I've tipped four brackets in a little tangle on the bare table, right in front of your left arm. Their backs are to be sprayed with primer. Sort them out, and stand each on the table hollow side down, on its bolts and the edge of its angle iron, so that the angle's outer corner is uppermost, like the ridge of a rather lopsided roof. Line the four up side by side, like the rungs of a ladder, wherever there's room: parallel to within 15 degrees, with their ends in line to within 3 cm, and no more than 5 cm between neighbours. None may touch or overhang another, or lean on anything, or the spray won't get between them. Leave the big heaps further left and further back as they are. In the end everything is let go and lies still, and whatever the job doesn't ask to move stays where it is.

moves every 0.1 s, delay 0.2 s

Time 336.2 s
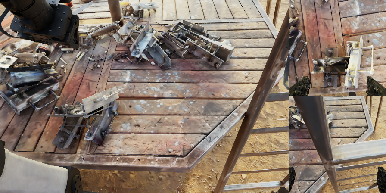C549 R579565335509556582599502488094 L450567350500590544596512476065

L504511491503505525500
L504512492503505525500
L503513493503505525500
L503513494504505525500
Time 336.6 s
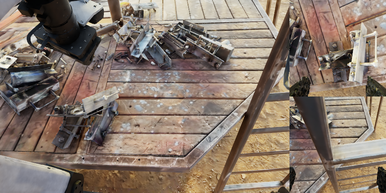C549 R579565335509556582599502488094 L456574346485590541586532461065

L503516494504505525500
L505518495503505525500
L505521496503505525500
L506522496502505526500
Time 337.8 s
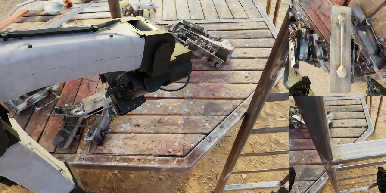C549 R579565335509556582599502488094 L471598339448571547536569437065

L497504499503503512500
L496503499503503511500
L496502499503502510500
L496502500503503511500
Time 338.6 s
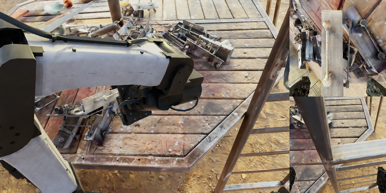C549 R579565335509556582599502488094 L474604338442563551523573435065

L493495501502501507500
L493495501502501507500
L493495501502501507500
L493495500501501506500
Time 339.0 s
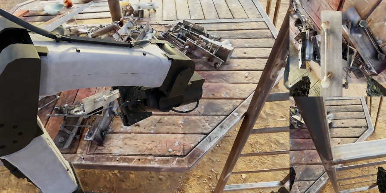C549 R579565335509556582599502488094 L474604338441563551522573436065

L493495498500501506500
L494496498499501505500
L495497498499501503500
L497499498
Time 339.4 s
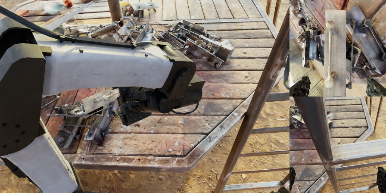C549 R579565335509556582599502488094 L473604338440560553520575437065

L498500499
hold
hold
hold
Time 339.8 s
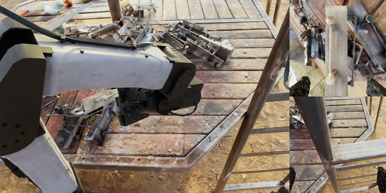C549 R579565335509556582599502488094 L472603338438558553517576437065

L491507509
L483512517501500500500
L481515523
L490509523504502495500
L497507522506503494500
L500506520506503494500
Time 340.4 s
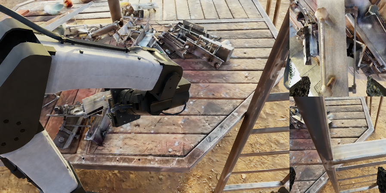C549 R579565335509556582599502488094 L465607340434557550514574434065

L498506519505502494500
L499505518505502494500
L501502516505502494500
L503502514506502494500
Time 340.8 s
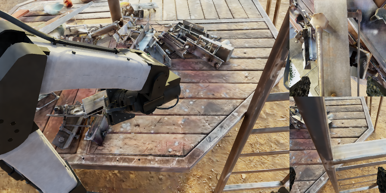C549 R579565335509556582599502488094 L462611343435557551513574434065

L503502513506501494500
L502503512506501494500
L501502512506501494500
L502501512506501494500
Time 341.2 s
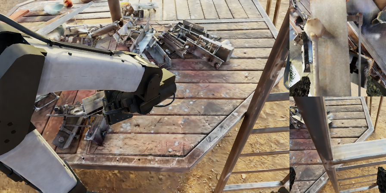C549 R579565335509556582599502488094 L461613345436557551513574434065

L504499511506500494500
L505497511506500494500
L506496510506500495500
L505496509506500495500
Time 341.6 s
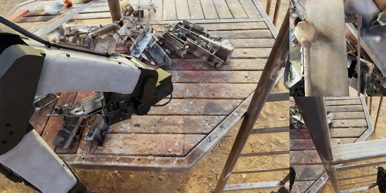C549 R579565335509556582599502488094 L460614346437558552513574434065

L505496509505500495500
L505496509505500495500
L504496507505500495500
L504496505504500496500
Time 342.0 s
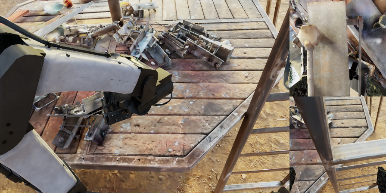C549 R579565335509556582599502488094 L460614347437558552513574434065

L503497503503500498500
L501499502
hold
hold
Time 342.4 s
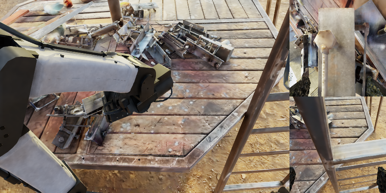C549 R579565335509556582599502488094 L461613348439558555516576437065

hold
hold
L500501500499500500460
L500501500499500500460
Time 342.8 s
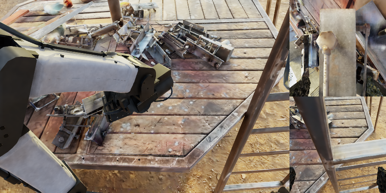C549 R579565335509556582599502488094 L461613348440558555516577438065

L500501500499500500460
L500500500500500500461
L500500500500500500461
L500500500500500500461
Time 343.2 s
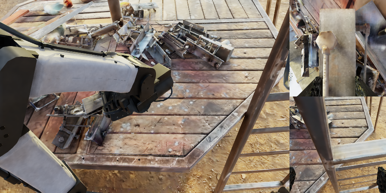C549 R579565335509556582599502488094 L461613348440558555516576438039

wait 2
L500495500
L500490500
L500482500
L500474500
L500461500
L499449500
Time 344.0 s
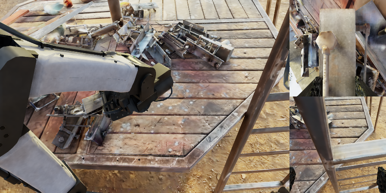C549 R579565335509556582599502488094 L461613348440558554517576437040

L497456499
L495468497
L493482495499500504490
L494486496499500504490
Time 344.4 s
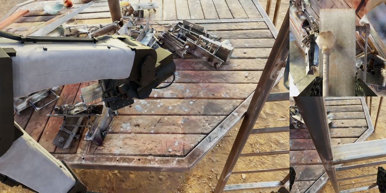C549 R579565335509556582599502488094 L463604349441560555519576438040

L496486498
L497486499
L498488500
L498490500
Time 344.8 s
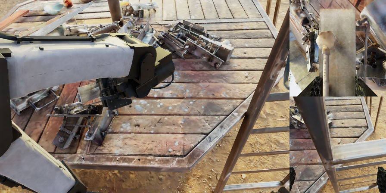C549 R579565335509556582599502488094 L461603348440560553517575436040

L498493500
L499495501
L500497502
L500497502
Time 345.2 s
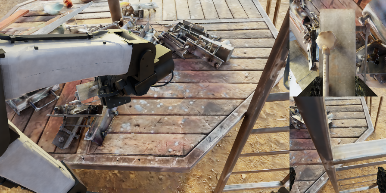C549 R579565335509556582599502488094 L461601348439560553517574435040

L500498502
L500498502
hold
hold
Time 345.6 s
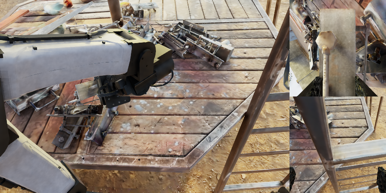C549 R579565335509556582599502488094 L461600348439559553516575436040

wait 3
L503504507498499492490
L504508514496497485490
L507511519493496478490
L512515521491497473490
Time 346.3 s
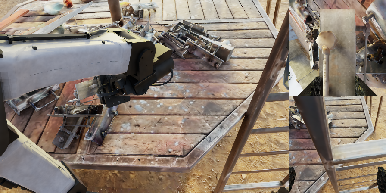C549 R579565335509556582599502488094 L461600348439558554517576437040

L519518522490499470490
L523520522490500469490
L525522523490500468490
L527523525490501467490
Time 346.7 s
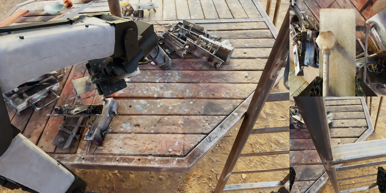C549 R579565335509556582599502488094 L458601354447572544538567436040

L529526527490501467490
L531526528490502466490
L533524529491502465490
L535522530492502464490
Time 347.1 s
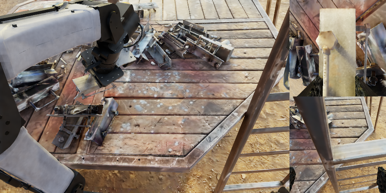C549 R579565335509556582599502488094 L458604359463586535557551436040

L536519531493502463490
L537518531494502462490
L538517532494502462490
L538515532495502461490
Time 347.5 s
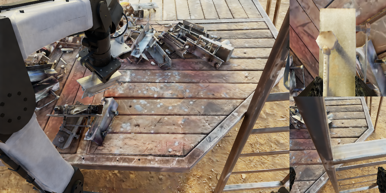C549 R579565335509556582599502488094 L459608365482595525572530437040

L539513533495503460490
L540511531496503459490
L540509531496502459490
L541508530496502458490
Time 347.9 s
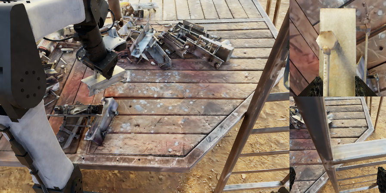C549 R579565335509556582599502488094 L461612372503598518581508442040

L541506531496502457490
L540504530496501456490
L540502528496500456490
L540500526496500455490
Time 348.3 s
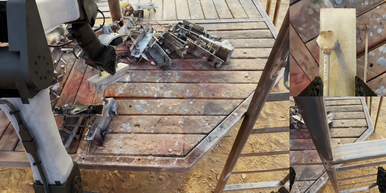C549 R579565335509556582599502488094 L463616380525596513584486447040

L540498526496499454490
L540496526495498453490
L537499521497499458490
L535501515498500464490
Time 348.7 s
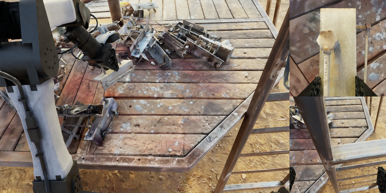C549 R579565335509556582599502488094 L465620387546588510580464453040

L533501510500501469490
L531499510502502471490
L529497509502502473490
L527499507502502474490
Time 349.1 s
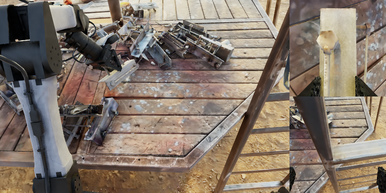C549 R579565335509556582599502488094 L467624390557582508576451458040

L526500505502502475490
L525501505502502476490
L525503503501502476490
L525505501500502477490
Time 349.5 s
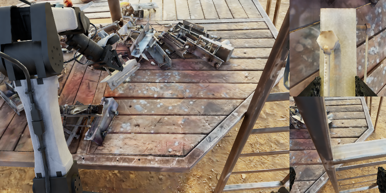C549 R579565335509556582599502488094 L468625391559580509575450457040

L525504499499502477490
L525502498499502477490
L525500499500502477490
L525499499500502477490
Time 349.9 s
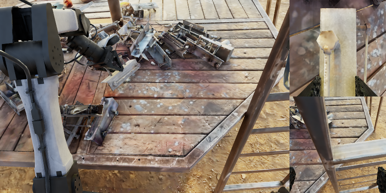C549 R579565335509556582599502488094 L468626393559580510575450457040

L525499499500502477490
L525498499500503477490
L524496498500503478490
L522490499500503479490
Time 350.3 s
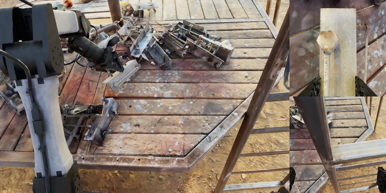C549 R579565335509556582599502488094 L468627393560580511575450457040

L521485499501502481490
L520484499501503483490
L518484498501502486490
L515484498501502487490
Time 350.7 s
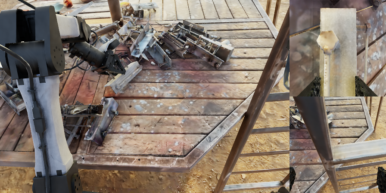C549 R579565335509556582599502488094 L470630393566575510571443458040

L513486498501502489490
L510487499501502491490
L508490499501501493490
L505492499501501496490
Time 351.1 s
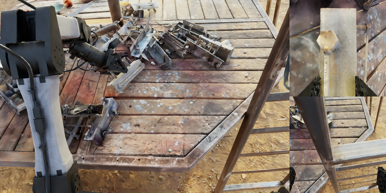C549 R579565335509556582599502488094 L473629393571570510566439457040

L503495499
L501497499
L500497500
L500498500
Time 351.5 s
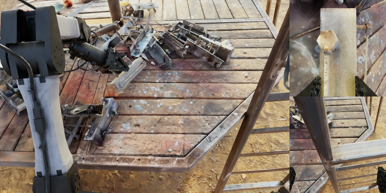C549 R579565335509556582599502488094 L474627393574567509563436457040

hold
hold
L499498500
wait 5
L499504500
L499510501
L499515501
L499518502
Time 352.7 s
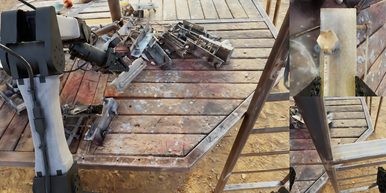C549 R579565335509556582599502488094 L474627392574566509563435457040

L498521501499500502490
L496524499497500504490
L496522499497500504514
L496521499497500504508
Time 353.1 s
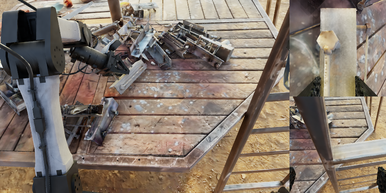C549 R579565335509556582599502488094 L474630392574566510563436456040

L496521499497500503507
L496521498497500503500
L496522498496500504500
L496522498496500504500
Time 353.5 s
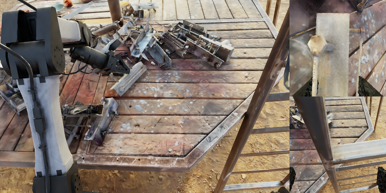C549 R579565335509556582599502488094 L474629392574566510563436456047

L496521498496500504500
L490517498496500504500
L486509498497500503500
L477493500
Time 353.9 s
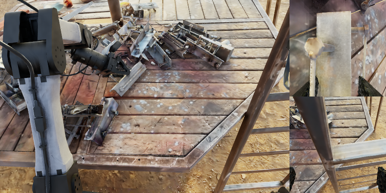C549 R579565335509556582599502488094 L474632392574566509563436456047

L470479501500499502500
L465466500500499500510
L465459497500500499510
L475462485497493499506
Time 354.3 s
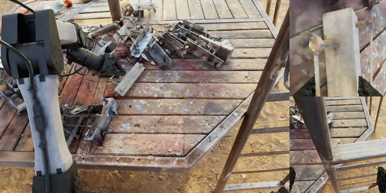C549 R579565335509556582599502488094 L468632393574567510564437456049

L485467475495486499500
L492471466492480499472
L492466474495476500472
L489465484498473502485
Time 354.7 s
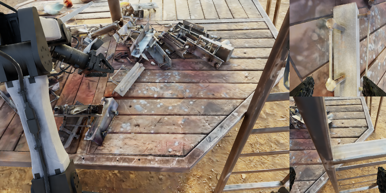C549 R579565335509556582599502488094 L460626388573567513566434464050

L485470486498471502500
L483476485496470503500
L482479485496469504500
L481480485496469505500
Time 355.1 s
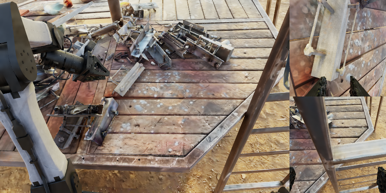C549 R579565335509556582599502488094 L459619378570567524571431483029

L480481485496469505500
L479482485496468505500
L479484485496468505500
L479485483495467505500
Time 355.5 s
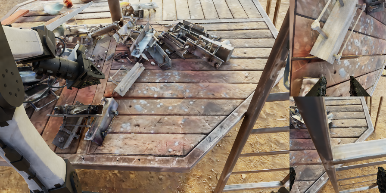C549 R579565335509556582599502488094 L457615370562570536573432507029

L478485483495467505500
L477486482495467505500
L477488481495467505500
L477490480495467504500
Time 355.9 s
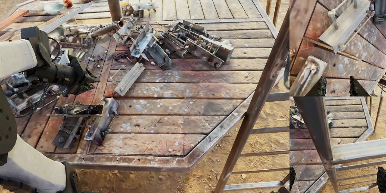C549 R579565335509556582599502488094 L454612363551574544571435527029

L478492478494466504500
L478494475493466504500
L478495473492466504500
L479497471492466504500
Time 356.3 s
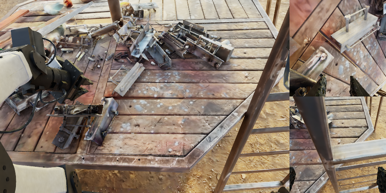C549 R579565335509556582599502488094 L450609356535577554560438550029

L480498470492466504500
L479500468491466504500
L478500467491466504500
L477501469492467504500
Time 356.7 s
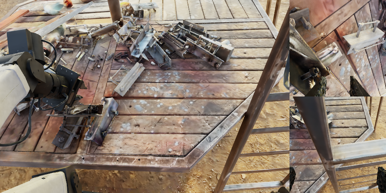C549 R579565335509556582599502488094 L447607349522580556547441566029

L478502471493469504500
L479502474494472504500
L482502481496479505500
L483501483497481505500
